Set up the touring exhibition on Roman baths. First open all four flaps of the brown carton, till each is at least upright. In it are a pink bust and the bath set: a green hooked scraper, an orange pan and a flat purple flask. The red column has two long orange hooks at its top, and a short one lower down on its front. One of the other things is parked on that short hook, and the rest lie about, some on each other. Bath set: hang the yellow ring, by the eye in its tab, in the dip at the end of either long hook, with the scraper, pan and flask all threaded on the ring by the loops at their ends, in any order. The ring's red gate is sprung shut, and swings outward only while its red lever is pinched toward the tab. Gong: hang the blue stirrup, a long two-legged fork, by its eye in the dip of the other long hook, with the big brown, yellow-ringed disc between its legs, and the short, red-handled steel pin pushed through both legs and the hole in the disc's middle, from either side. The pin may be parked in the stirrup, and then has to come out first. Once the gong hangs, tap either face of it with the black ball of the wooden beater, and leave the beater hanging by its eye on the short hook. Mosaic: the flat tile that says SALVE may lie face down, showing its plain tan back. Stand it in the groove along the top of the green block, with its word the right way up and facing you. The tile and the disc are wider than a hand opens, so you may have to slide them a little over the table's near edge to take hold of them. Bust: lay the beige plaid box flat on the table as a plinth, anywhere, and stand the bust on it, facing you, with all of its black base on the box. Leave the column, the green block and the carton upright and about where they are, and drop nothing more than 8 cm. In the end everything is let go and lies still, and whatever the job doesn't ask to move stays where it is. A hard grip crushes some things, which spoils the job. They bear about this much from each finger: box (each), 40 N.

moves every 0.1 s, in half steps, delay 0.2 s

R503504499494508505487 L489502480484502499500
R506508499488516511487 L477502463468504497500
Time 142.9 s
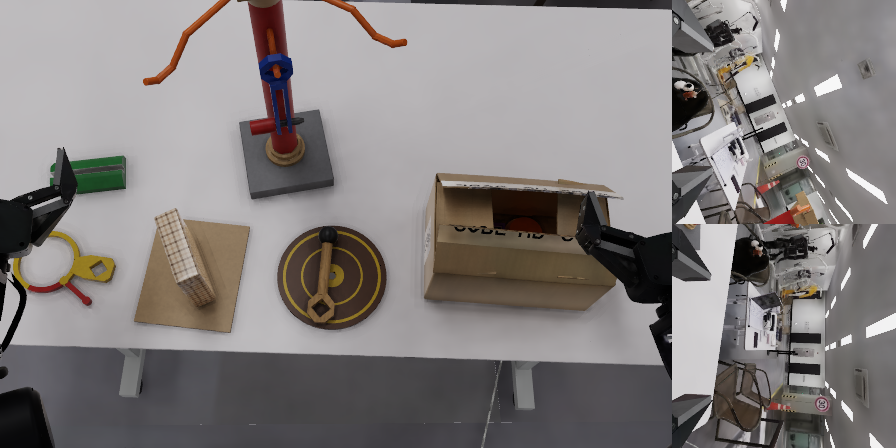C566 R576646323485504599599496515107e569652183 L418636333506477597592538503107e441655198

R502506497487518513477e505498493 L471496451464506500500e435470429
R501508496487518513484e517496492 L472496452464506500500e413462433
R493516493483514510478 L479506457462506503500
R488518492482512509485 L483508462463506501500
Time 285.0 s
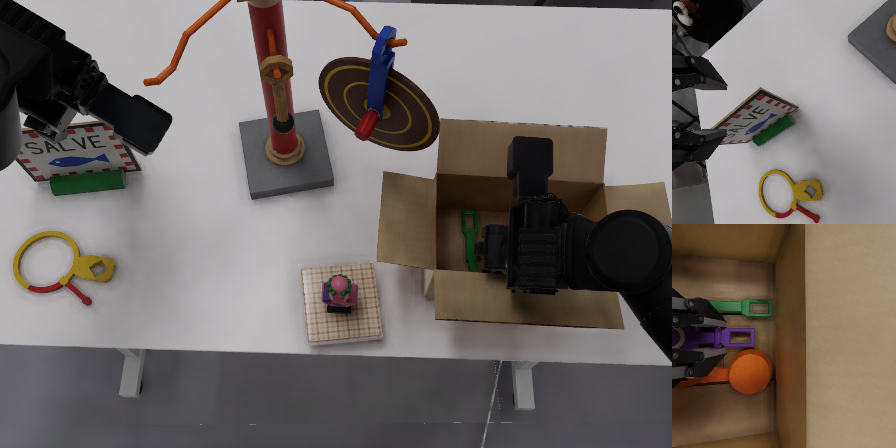C566 R556711324502595531600500493024e597634242 L417671356472591531451515414043e395605263

R503432507 L497498493504524505500
R501432506 L497496493503522507500
R502428504e505494503 L500496493503522507500
R504424505e505490506 L499496494503524507500
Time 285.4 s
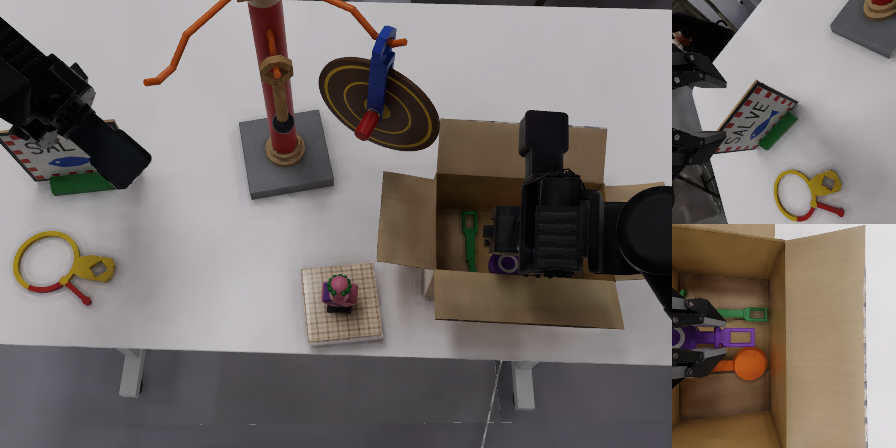C566 R556697325502595531600500492024e600632242 L417670355476589539435515426048e391603259

R499450504 L498498496502516504500
R501480503 L499496494501520506505
R502496501 L501498491500532510505
L496498488501536513506
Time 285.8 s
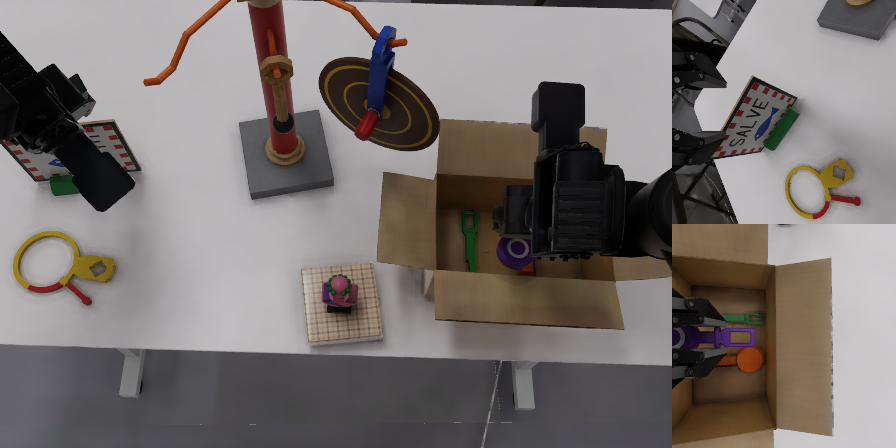C566 R556686325502595531600500493024e601630243 L417670354478587544424513437049e389601256

Re511486505 L496498488498534513500
Re513484506 L498500489497534515500
R504496501 L498500489497534515500
L495502487496534517505
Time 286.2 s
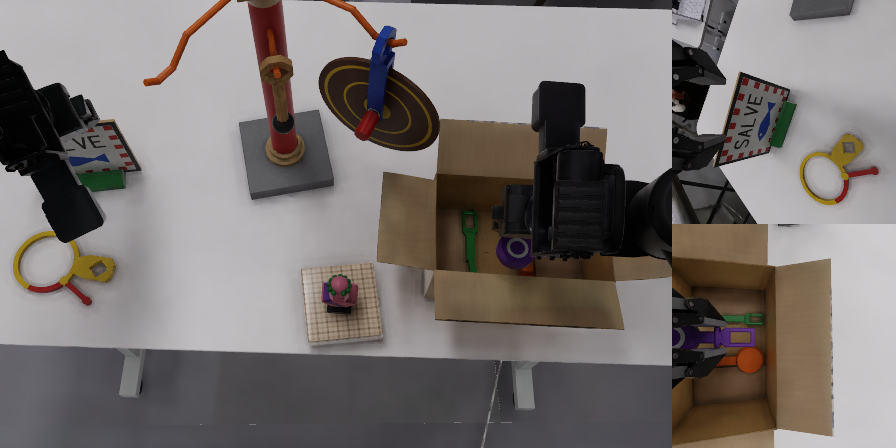C566 R556686325502595531600500492024e602629243 L417670351483586548409505458055e387598255

L496502488494534515505
L499504487494532515506
L496504488496532517500
Re510486507 L499508484493534517505
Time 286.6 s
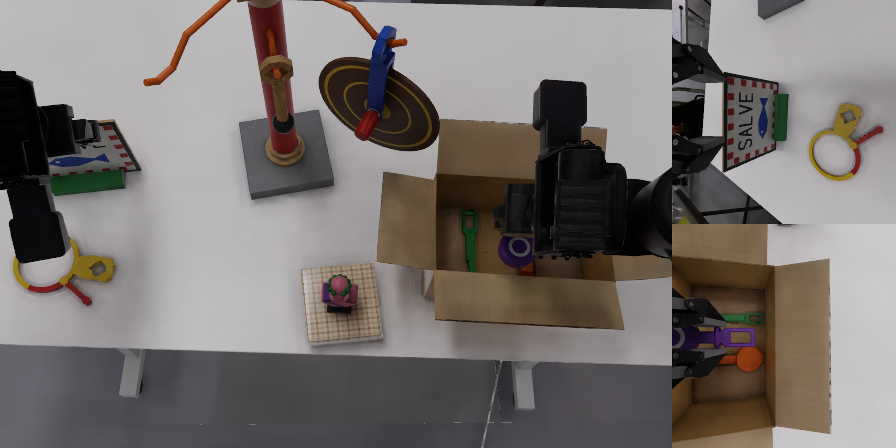C566 R556686325502595531600500493024e602628243 L417671348485586549402493483060e386596255

Re510484507 L499508484493534517500
L501508484493532517505
L502510482492532516500
L502512482492534516500
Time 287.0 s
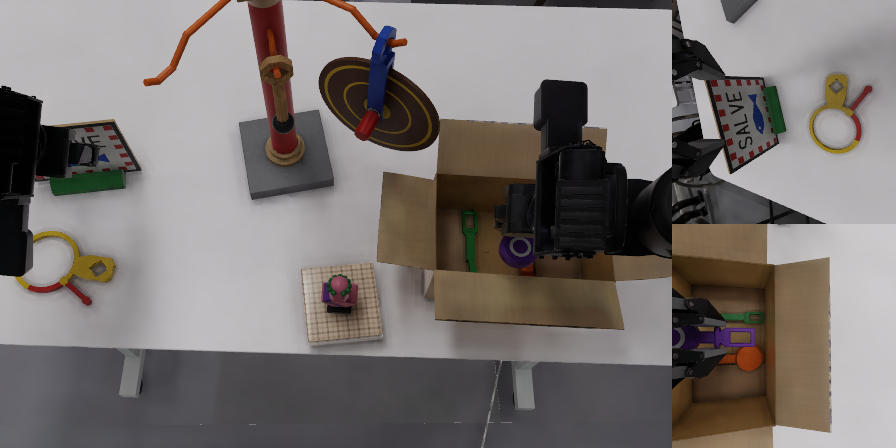C566 R556685325502595531600500492024e604627244 L416673345486587548402480508065e386594256

L500512483492534516500
L502514482490534515505
L502516482490534515505
Re510486507 L504516481490534515506e503506502
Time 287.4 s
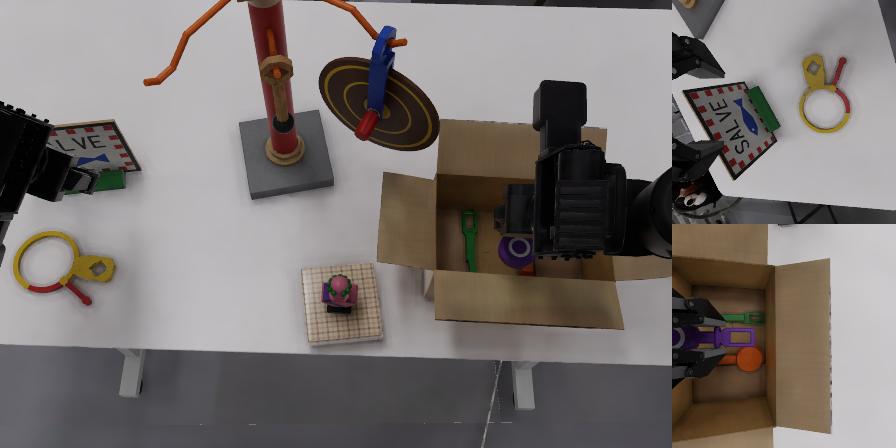C566 R556686325502595531600500493024e604627244 L416676341488588545410470533068e387594257

Re510486507 L503518478488534514500e502506501
L506520477488534511500
L501520477488534511500
L501520477486534510505
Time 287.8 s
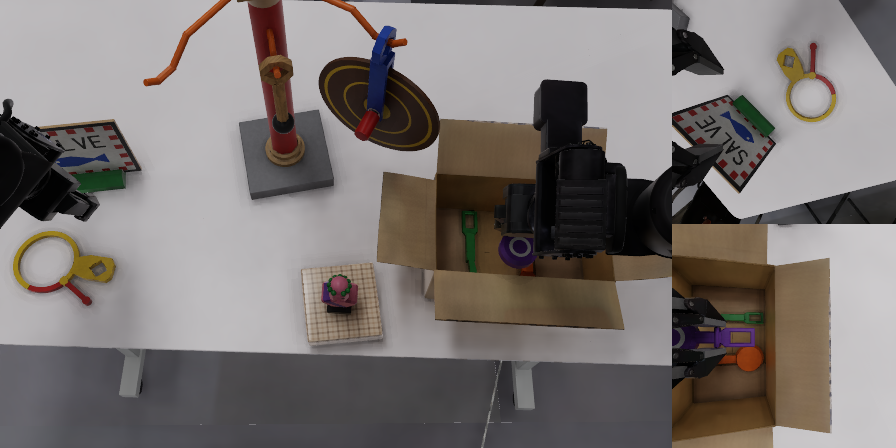C566 R556685325502595531600500493024e605625244 L416680337489591541425466556074e387594257

L500522476485534511505
L500522476486534510506
L503522478486534507500
Re507488507 L499524477486534507500
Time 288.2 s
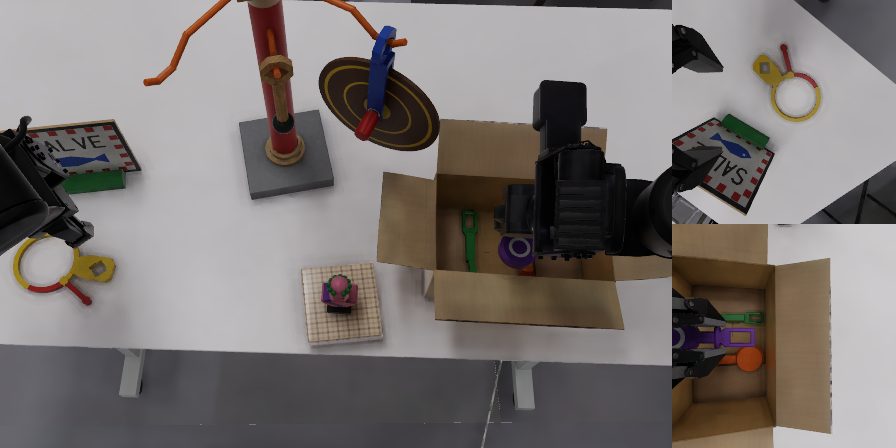C566 R556686325502595531600500493024e605625244 L416685332492594533444468577079e387593258

Re507486507 L499524477484534506500
L498526474482534505500
L499524477485534504500
L498526474483534503507
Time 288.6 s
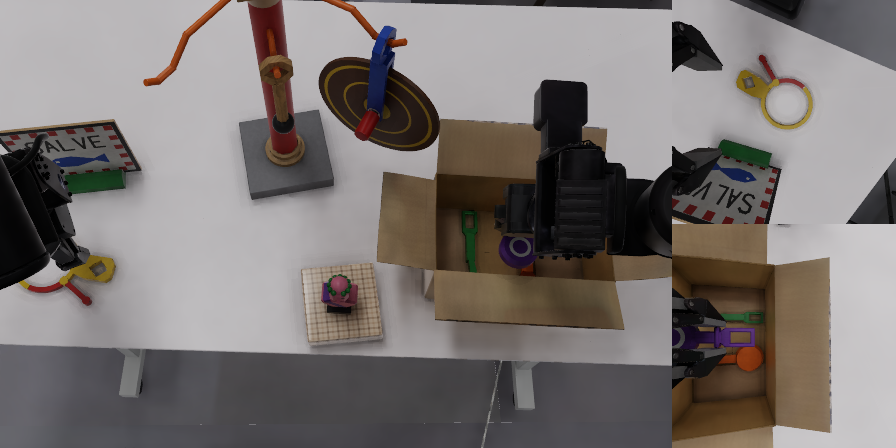C566 R556685325502595531600500492024e606624245 L416690327496597524467476591081e387591258

L495526475483532503507
L495522479484530501507
L497518483487526501500
L495516489490520500500
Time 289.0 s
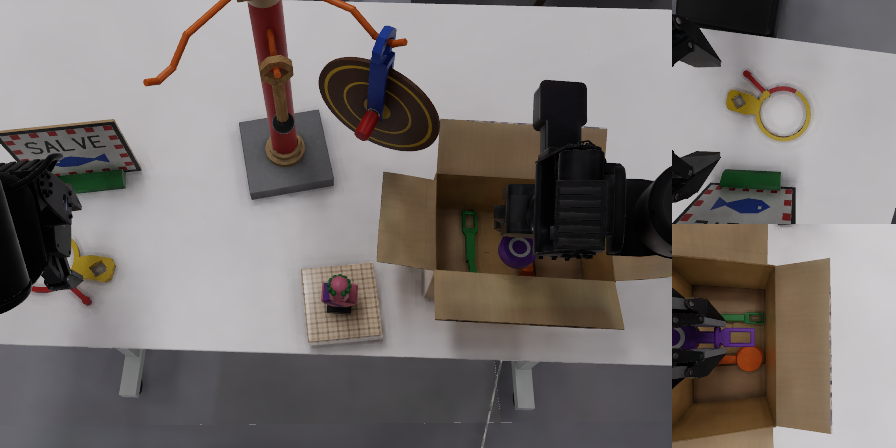C566 R556686325502595531600500493024e606624245 L417696321499599511494489599089e387590257

L497510493496510499500
Re505488506 L496506495497508501500
Re505488506 L499508494494512501500
L498510492492514502500e508488513
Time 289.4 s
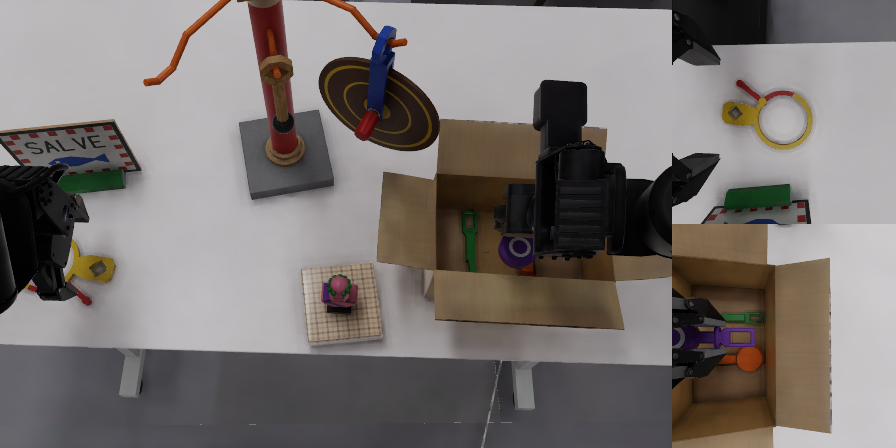C566 R556686325502595531600500492024e606623245 L416698319500600506504494600090e387590258

L497510493493514500500e509484516
L496508495494512501500
L496504499497506501500
hold
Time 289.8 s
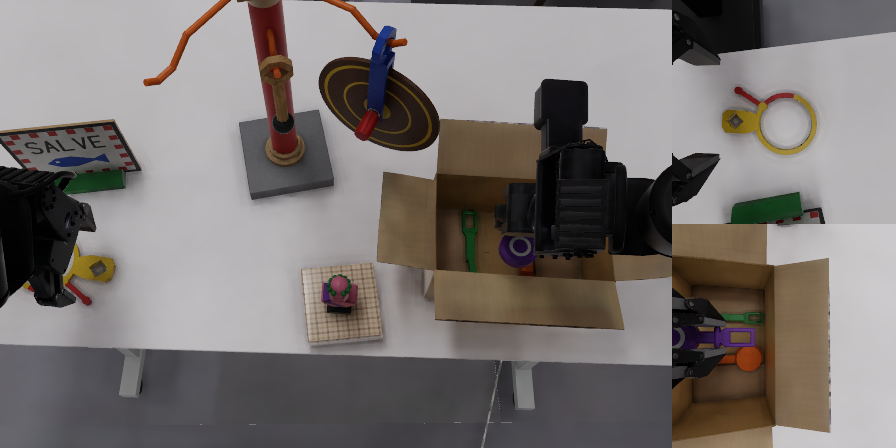C566 R556685325502595531600500493024e607622245 L417700317500600501513499599090e388589259

L496498502
hold
hold
hold
